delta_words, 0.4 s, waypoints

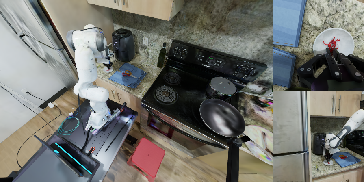R -341 851 1001, 0 100 0, -96 0 27, 16. Camera 881, -1 80 61, 100 1 0

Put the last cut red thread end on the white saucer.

R up 51 near 1 tipaway 0 open 44
